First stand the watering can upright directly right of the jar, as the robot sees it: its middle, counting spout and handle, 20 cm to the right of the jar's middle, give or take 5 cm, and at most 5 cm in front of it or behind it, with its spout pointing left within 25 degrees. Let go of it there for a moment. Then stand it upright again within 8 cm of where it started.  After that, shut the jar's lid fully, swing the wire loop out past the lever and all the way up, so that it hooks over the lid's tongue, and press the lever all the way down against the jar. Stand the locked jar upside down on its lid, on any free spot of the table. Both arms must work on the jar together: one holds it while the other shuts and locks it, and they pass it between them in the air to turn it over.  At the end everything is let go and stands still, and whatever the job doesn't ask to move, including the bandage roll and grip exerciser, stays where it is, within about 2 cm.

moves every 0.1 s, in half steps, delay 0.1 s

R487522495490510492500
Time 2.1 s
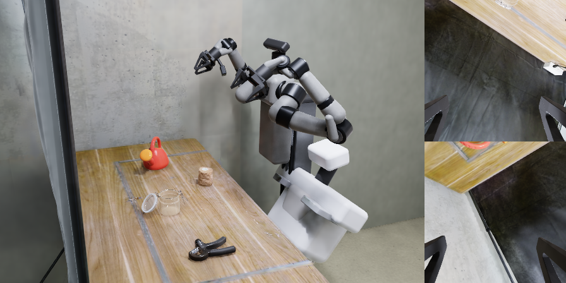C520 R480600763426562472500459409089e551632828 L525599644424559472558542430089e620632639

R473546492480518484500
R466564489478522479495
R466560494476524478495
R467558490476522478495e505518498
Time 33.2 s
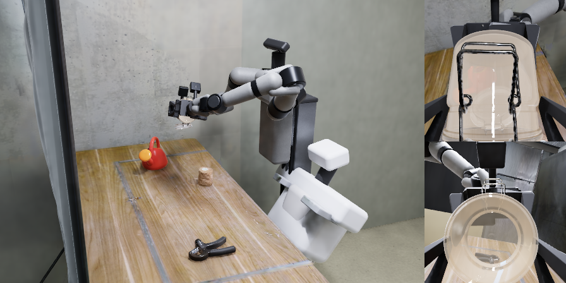C520 R473627696528467410405481477079e519648808 L474631689470542586595522523088e571582628

L502510482508500501500
L502510482508500501500
L502512482506500500500
L500508487
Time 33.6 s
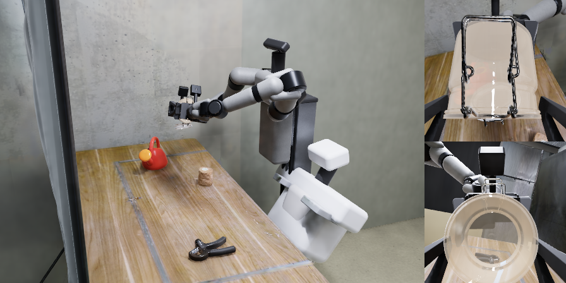C520 R473627696528467410405481477079e519648808 L474632687470538588595521523088e572585627

L498506493
L500504496
L500504496
L501504496
L501504496
L501504498
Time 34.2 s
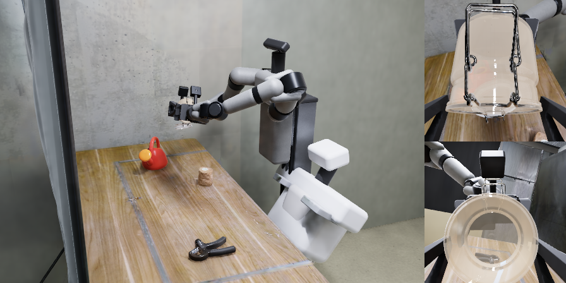C520 R473627696528467410405481477079e519648808 L474632686470537588595521524088e572586626

hold
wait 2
L496516499514504503500
L493530502528506506500
L492548504533506502500
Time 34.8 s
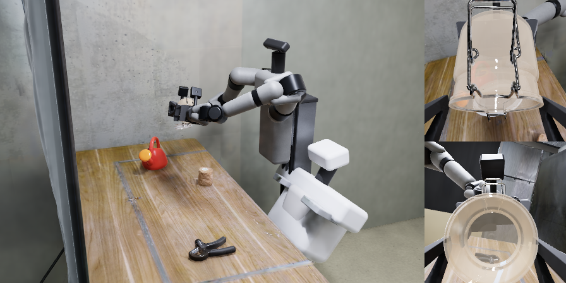C520 R473627696528467410405481477079e519648808 L473633684470531590594523524088e570589626

L496546511533510502500
L493538514532508501500
L491538520533506497500e445540516
L490532533532502495500e446524520
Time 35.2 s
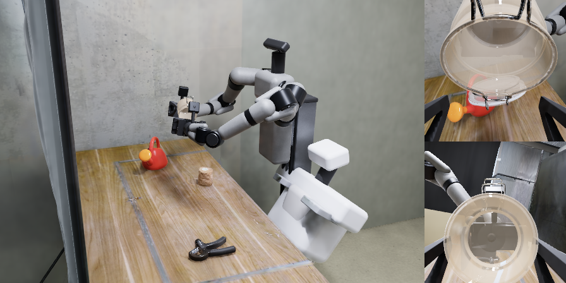C520 R473627696528467410405481477079e519648808 L472641685474507596595519524088e563601626

L491530537525498490500
L494518534518498492500
L494508528515498493500
L493500525511496493500e474492512
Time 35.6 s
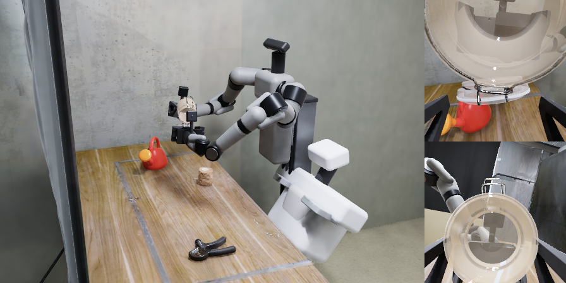C520 R473627696528467410405481477079e519648808 L470647690473494596596510528088e556606628

L494498523508496495500e476486513
L496502522507498494500
L493496519508498496500
L492496521508498496500
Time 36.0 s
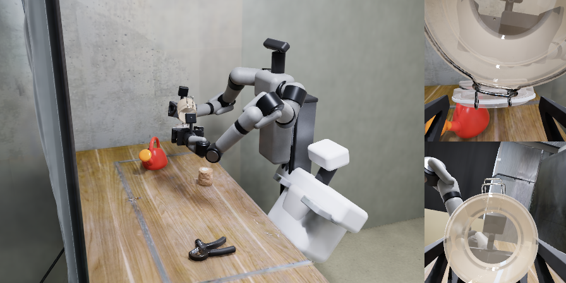C520 R473627696528467410405481477079e519648808 L469648693470490595595505531088e553606630

L496498522508498495500
L498500516506498496500
L498498512503500497495
L497496508503500499495
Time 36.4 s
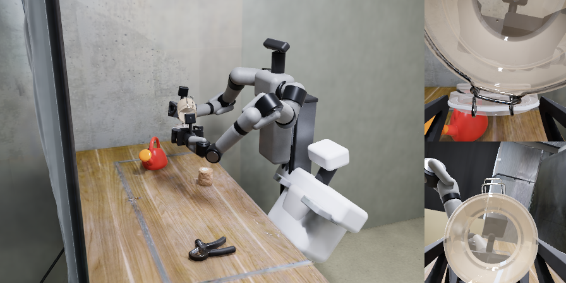C520 R473627696528467410405481477079e519648808 L469648695468487594595502532088e552606630

L497494508502500501495
L498496506502500501495
L499496508500500500495
L499496504500500500495
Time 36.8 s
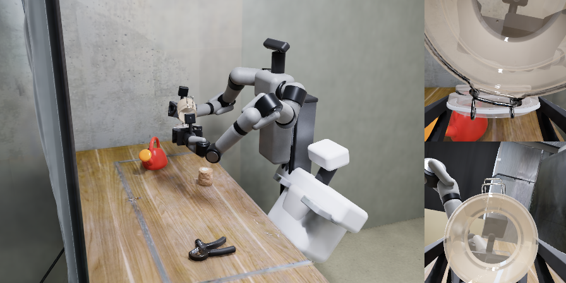C520 R473627696528467410405481477079e519648808 L469648696468486594595501532081e552607630

L499496504500500500495
L500498504500502500495
L501498503500500500495
L499498502500500500509
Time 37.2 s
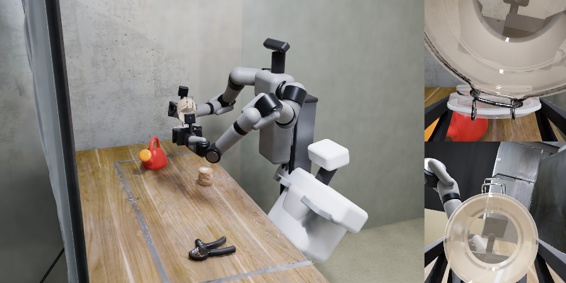C520 R473627696528467410405481477079e519648808 L468648696468486594594501533079e552607630

hold
hold
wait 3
L502514488499496502500
L505530474501490503500
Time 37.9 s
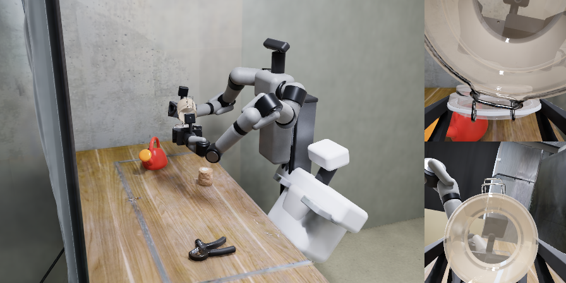C520 R473627696528467410405481477079e519648808 L468648696468486594594501533079e552607630

L506534455496486505500
L510538444492486504500
L513520443489488507500
L514508439488490508500
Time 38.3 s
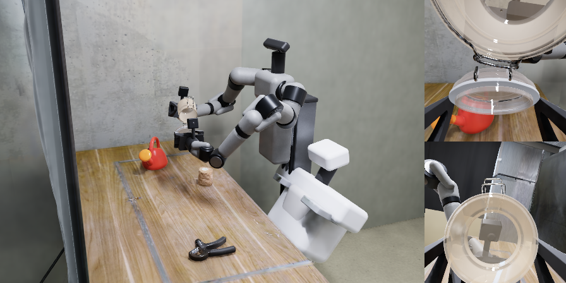C520 R474627696529467410405481476079e519648808 L470653690462487592592505539080e553607630

L514494439488494510500
L513480443490496511500e516470491
L514466450489500513500e513458494
L515456461487502512500
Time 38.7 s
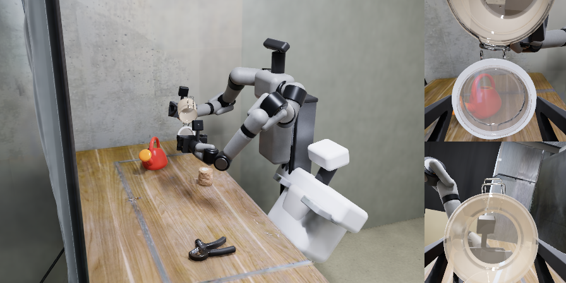C520 R474627696529467410405481476079e519648808 L473652681461493592591513540080e557604628

L510448472488506510500
L508442477488508508500
L505444491488508504500
L504448501489510502500
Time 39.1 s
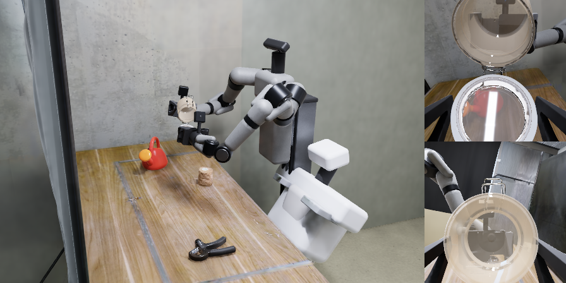C520 R473626696528467410405480477079e519648808 L475643677465498594591520535080e560596627

L501452515488512498500
L497456525489510496500
L500472517494506498500
L499490504
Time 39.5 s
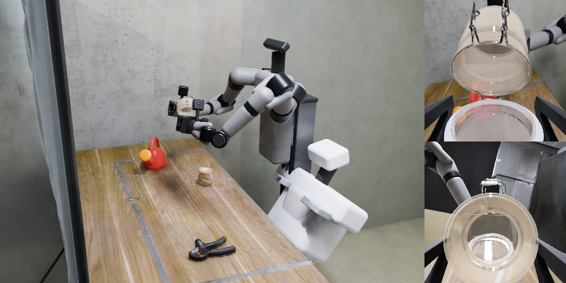C520 R473626696528467410405480477079e519648808 L475634680472506596594522526079e561588629

L498502493
L498504493
L498502493
L498502493
L498502493
L500502494
L500502496
L499504497
L501502498
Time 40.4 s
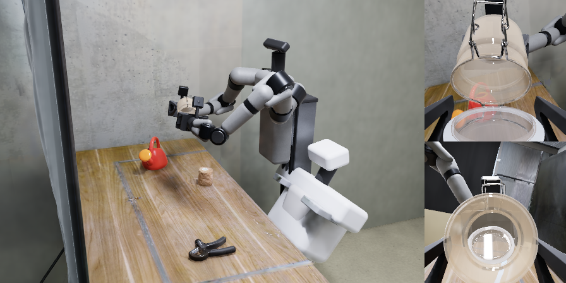C520 R473626696528467410405481477079e519648808 L476633681473506596594522525079e561587629

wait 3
L500500500500500500514
L500500500500500500511
L500500500500500500507
hold
hold
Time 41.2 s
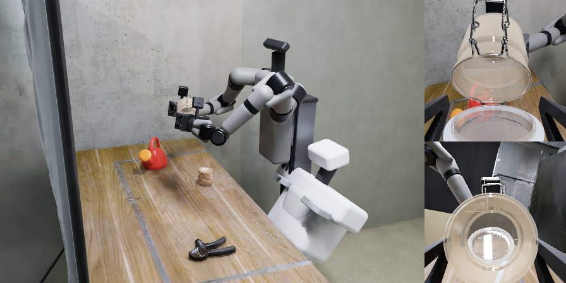C520 R473626696528467410405481477079e519648808 L476634681473506596594521526088e561587629

hold
L505516476501504498500
L510532450500506496500
L509538441501504496500
L505522468501502496460
L501506492501500498460
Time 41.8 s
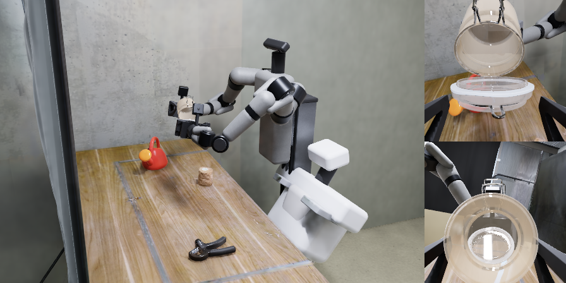C520 R473626696528467410405481477079e519648808 L477639673476507597596519522082e562591627

L501498503500500500465
L501496503501500503485
hold
hold
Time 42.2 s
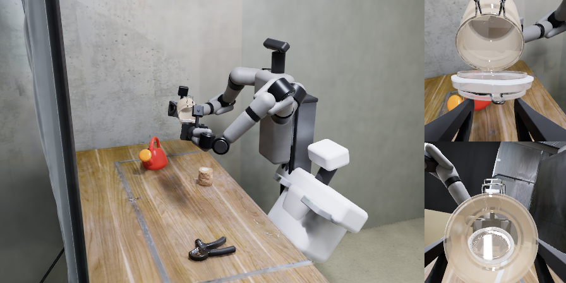C520 R473626696528467410405481477079e519648808 L477640672476507597596518523039e562592627

hold
hold
L498478512486498497500
L497460525472496494500
L494448534465496496500
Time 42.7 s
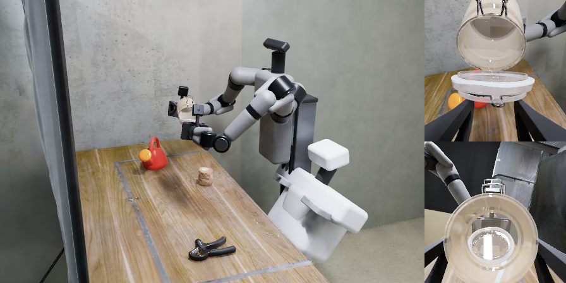C520 R473626696528467410405481477079e519648808 L477638673473512596595517524039e563588628

L488452538465496496500
L494480528467496492500
L498492516469496493500e513446528
L502498511477498494500e516470514
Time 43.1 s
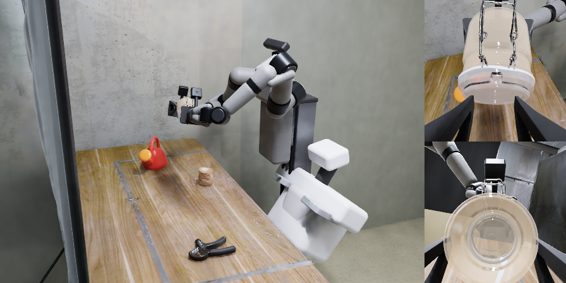C520 R473626696528467410405481477079e519648808 L475631678470534589595519524039e564571635

L503496510490502498500
L503496510
L503496510
L503496510
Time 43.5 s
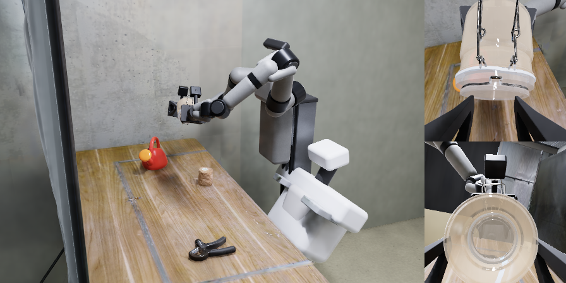C520 R473626696528467410405481477079e519648808 L475632679470541586595518524039e566567637

L503496510
L503496510
L503496510
L501496509
R501504496502502501490 L510484484484502496493
R501510492506502502490 L519474460470500493493
R500510489508504503490 L515460452462498494488
R499508491508504503490 L513464460462496492492
R501504492508502503490 L510466478461496490488e535452538
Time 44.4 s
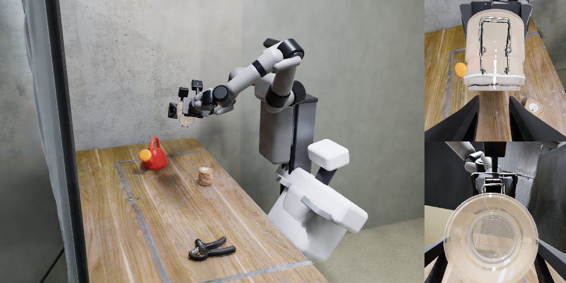C520 R473629695527470408404481478079e518648808 L478626673471557577596519521027e571559642

R502504490508502503490 L509466493461494490492e535456538
R499504491508504503490 L505458508462496492488
R501504492508504503490 L504456512462496494492
R501506492508502503490 L503466514460496492493e519466547
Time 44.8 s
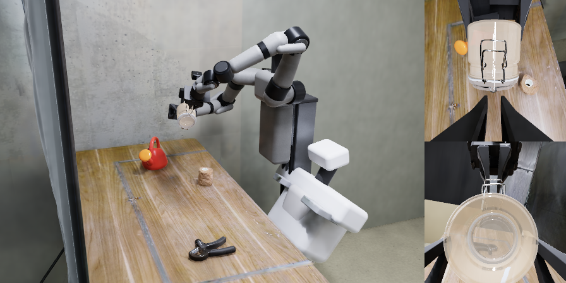C520 R473631693525475406404481479079e518647808 L479619672473577558596519520011e576550651

R502506490508502503490 L501474513463494491500e515478533
R499506491508504503490 L499482515465494491494
R499504491508502503490 L498494512463494491500
R501504492508502503490 L495502519460494492500e487484540
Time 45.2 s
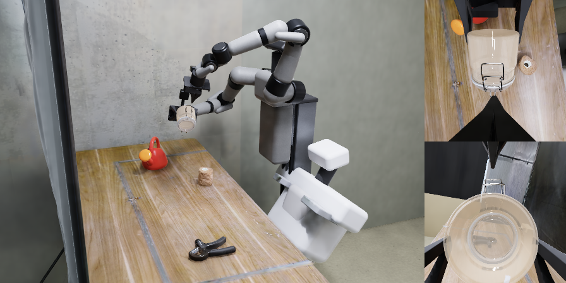C520 R473633691524481405404482480079e517646809 L480615675477590536597518518000e578544660

R499504491508504503490 L491508518462492492500e483494528
R501506492508504503490 L488508521466494494500
R501504492507502505490 L490514516464492493500
R499504491507502505490 L492514521462494492500e465496543
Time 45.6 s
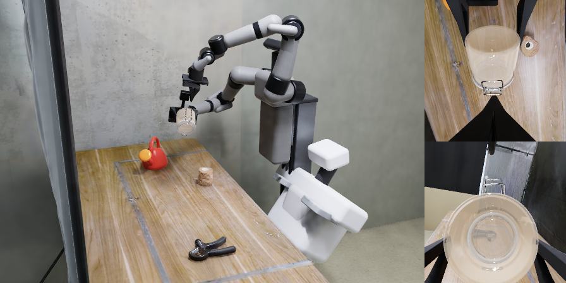C520 R473636690522486403404482481079e517645809 L479616680481598510597517517000e574541669

R499504491508504503490 L489508519462492494500e461514503
R500500494 L491506512480496497500
R501498496503500503490 L498520495495496496500
L498522489e480520467
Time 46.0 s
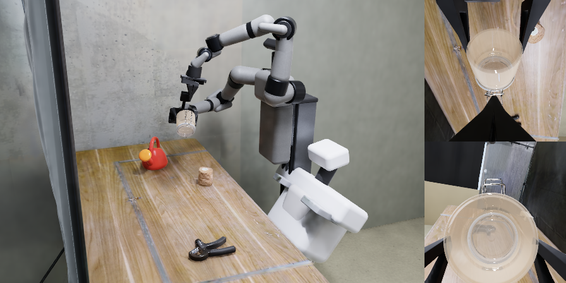C520 R473637689520490403403482482079e516644809 L477617685483598490597519516000e568542672

R499498497504500501490 L497524490e479524458
R499500497e492484504 L497522497
L494514493498498499500
R496496499501502503490 L494510498e483522470
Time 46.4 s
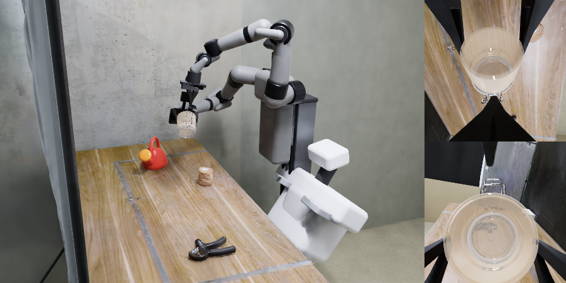C520 R474638688521493403404482480079e516643809 L477622684485598489597517517000e565545667

R494498500 L494512498e482528461
R494498500 L497516497
R496498500 L498506493
R496498500 L497498497e497508490
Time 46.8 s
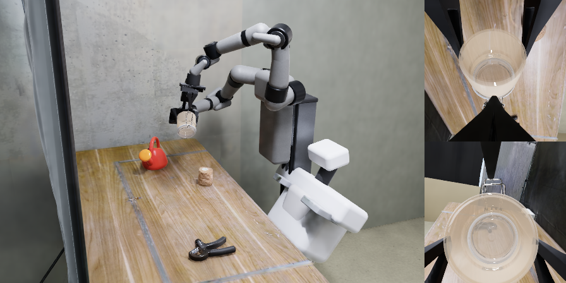C520 R474638688521493402404482481079e515642809 L477625684485598488597517516000e563549663

R496498500 L497498497e497506490
R496498500
R496498500
R496498500
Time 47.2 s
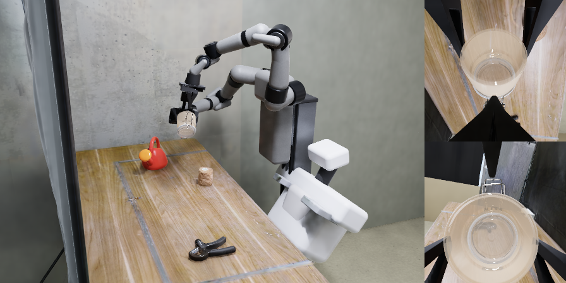C520 R473638688521493402404482481079e515642809 L476624683484598488597517516000e563549662

hold
hold
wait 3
L497510490497502497500
L492522482498502495500
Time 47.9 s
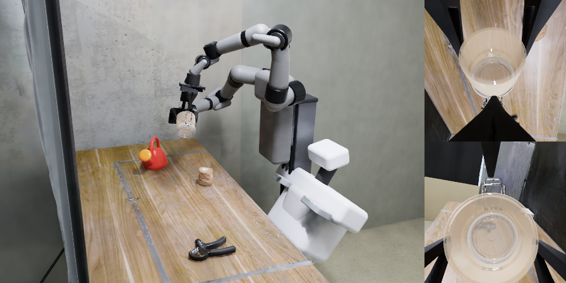C520 R473638688520493402404481481079e515642809 L476624683485598487597517516000e562550661

L494526475e486526469
L500528470e491532456
L505518468506500500500
L508512460508500501500
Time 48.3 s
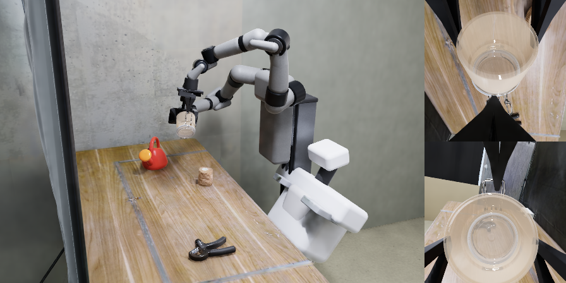C520 R473638688520494402404481481079e515642809 L475628678486598487597516516000e561554656

L509506452522504504500
L510504448534506506500e552562406
L510502450540504506500e554576405
L510508461538506506500
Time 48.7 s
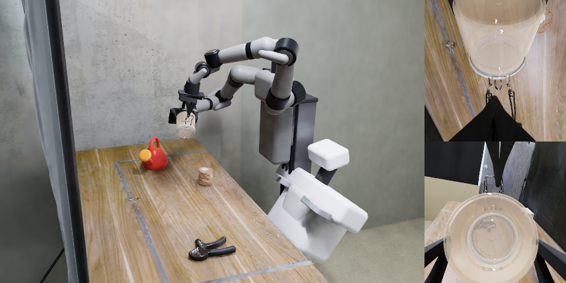C520 R473638688520494402404481481079e515642809 L476629668483599503597516516000e568561644

L506506477525504503500
L505484487526504505500
L507468492534508506500
L504474484536504507540
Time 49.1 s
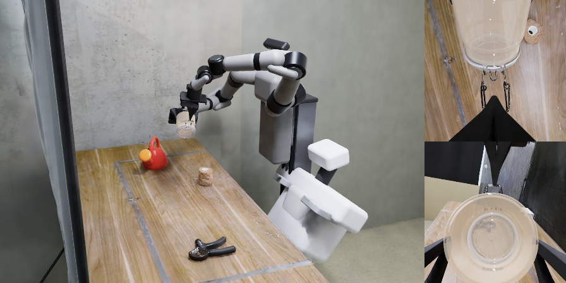C520 R473638688520494402404481481079e515642809 L478628664482595524598515515000e574571633

L502498488532502505540
L503508497518502502535
L503508497520504503515
L502504494526506505500
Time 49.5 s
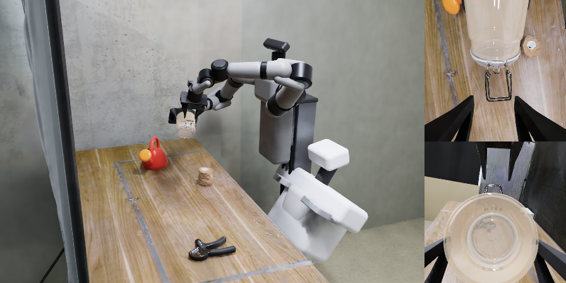C520 R473638688520494402404481481079e515642809 L478627661479589540598516516041e578579628

L500502494520502503500
L503506499509500499500
L500498504
L500496504
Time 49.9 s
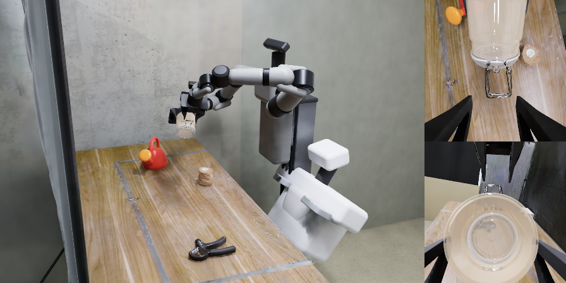C520 R473638688520494402404481481079e515642809 L478628660478585549597516516043e580583626

L500496504
L500496504
hold
hold
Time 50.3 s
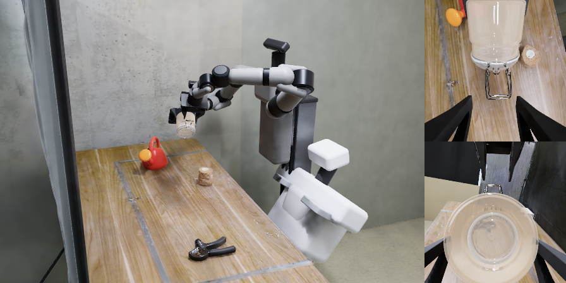C520 R473638688520494402404481481079e515642809 L478628660478584549597516516043e580583626

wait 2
L497512503506502500500
L495522509515502499500
L493534508520502499495
L493540508518502496495
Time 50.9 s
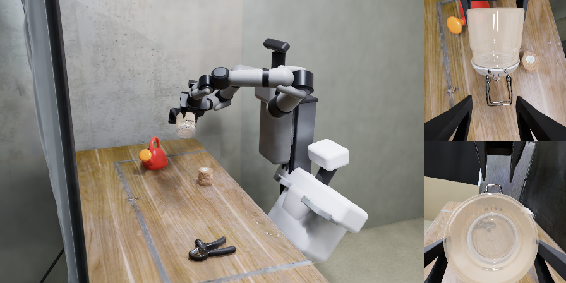C520 R473638688520494402404481481079e515642809 L478628662479581555598516515042e579584626

L495526502511500498495
L498512499503500499495
L498504499500500500495
L498502499500500500495
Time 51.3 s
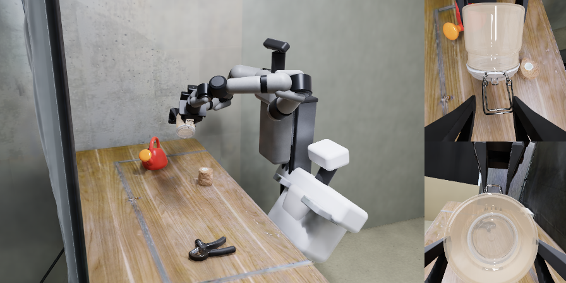C520 R473638688520494402404481481079e515642809 L477632663480577561598514514035e578587625

L499502497500498500495
L497502497500498500495
L499502497500498500495
L499502497500498500495
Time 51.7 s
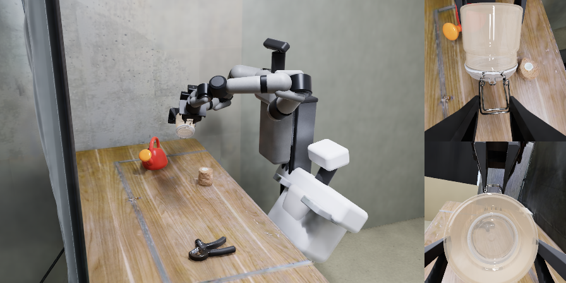C520 R472638688519494402403481482079e515642809 L477632663480577561598514514029e578587626

L498500499499500502495
L498500499499500502495
L498500499500498500495
L497502501515502501508
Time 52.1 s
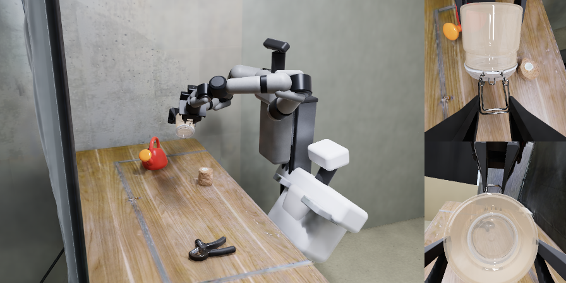C520 R472638688519494402403481482079e515642809 L477633663480577561598514514028e578587625

L498504506530504505500
R504502500 L499506504537504505500
R504500500 L500508506537504505500
R504500500 L500508504537504505500
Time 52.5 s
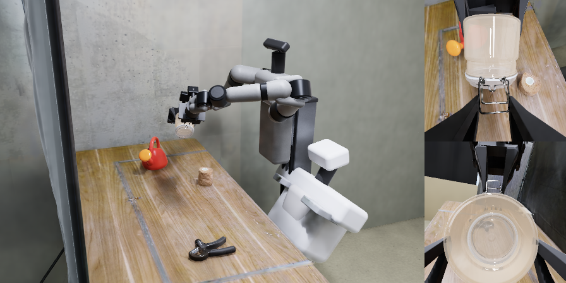C520 R472638688519494402403481482079e515642809 L477633664480564575598514514028e577592624

R505500498 L500506506537504503500
R504500500 L500506506537506503500
L498506510537506505500
L498504506522504504514
